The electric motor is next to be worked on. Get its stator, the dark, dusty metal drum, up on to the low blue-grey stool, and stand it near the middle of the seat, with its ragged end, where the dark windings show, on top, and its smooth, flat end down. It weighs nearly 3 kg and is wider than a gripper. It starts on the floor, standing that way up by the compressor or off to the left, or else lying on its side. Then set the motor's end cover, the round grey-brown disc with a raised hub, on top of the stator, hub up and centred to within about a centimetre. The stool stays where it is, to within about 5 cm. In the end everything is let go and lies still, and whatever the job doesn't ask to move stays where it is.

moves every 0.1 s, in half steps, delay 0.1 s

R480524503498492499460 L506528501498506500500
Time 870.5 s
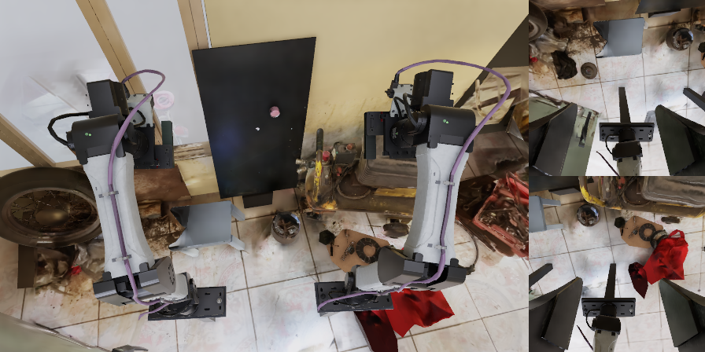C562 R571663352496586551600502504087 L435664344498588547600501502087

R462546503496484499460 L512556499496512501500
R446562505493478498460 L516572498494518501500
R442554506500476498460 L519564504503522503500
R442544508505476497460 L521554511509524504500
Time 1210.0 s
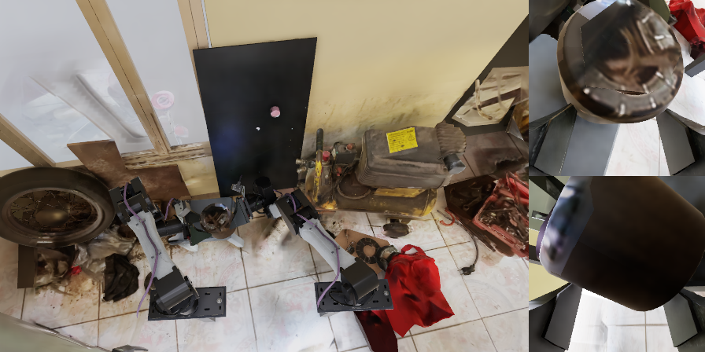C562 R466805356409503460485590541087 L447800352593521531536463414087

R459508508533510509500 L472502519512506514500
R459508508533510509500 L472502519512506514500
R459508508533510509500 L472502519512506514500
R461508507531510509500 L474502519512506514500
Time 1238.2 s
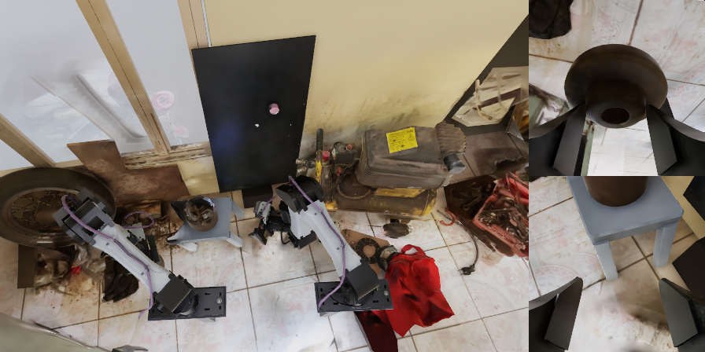C562 R489800355410538523527505596087 L398795315495599510594502534067

L562396520494492493490
L567402523492492494490
L574416527492492492490
L577428529492492492490
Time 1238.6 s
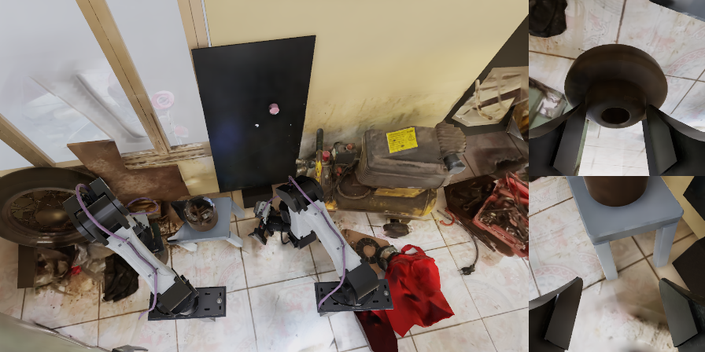C562 R489800355410538523527505596087 L406780322494599511594502533067

L563446516492490492490
L560454516492488494490
L554458518493488496490
L551458525493490498490
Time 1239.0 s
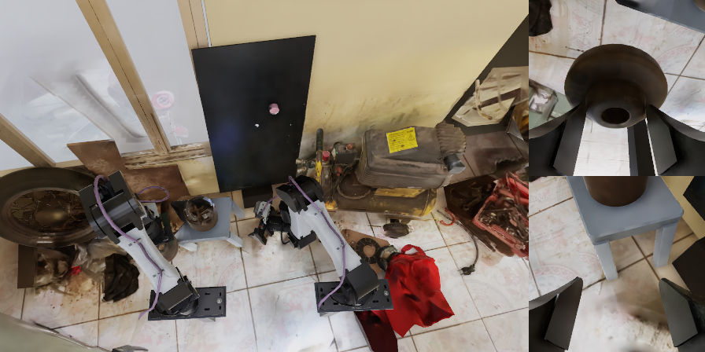C562 R489800355410538523527505596087 L415776327496600508594501534067

L534460523495492497490
L523460525498492499490
L515460527500492500490
L517462527500492502490
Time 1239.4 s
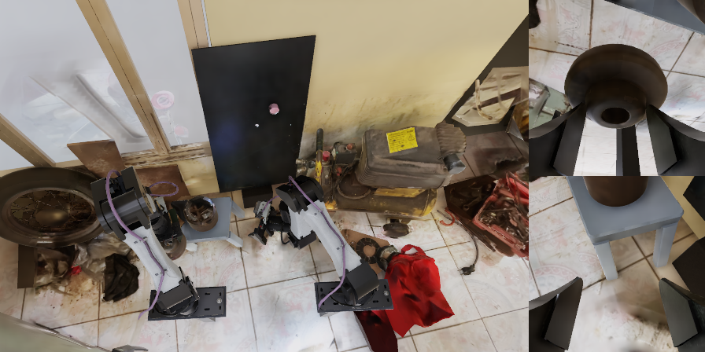C562 R489800355410538523527505596087 L420775330498600506594500535067

L519462526
L516462523
L511462522
L510462522
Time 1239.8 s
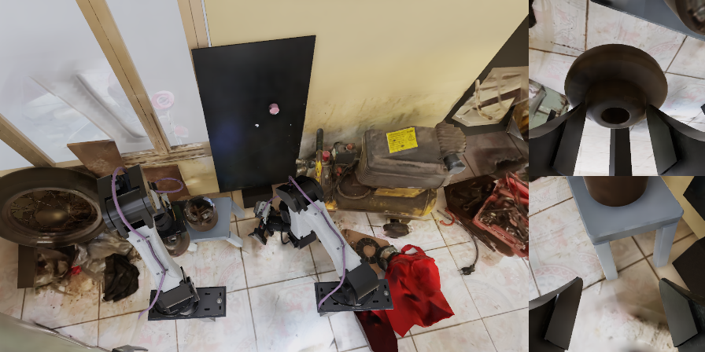C562 R489800355410538523527505596087 L423774332497600506594500535067

L510462522
L509462520
L506462517
L503464514
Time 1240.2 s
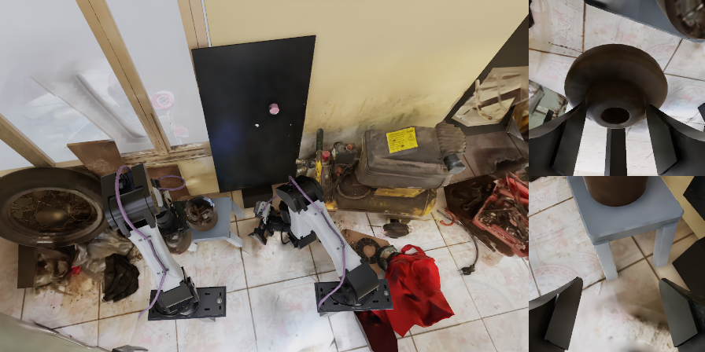C562 R489800355410538523527505596087 L425774334497600506593500536067

L501464512
L498466511
L499466513
L499466513
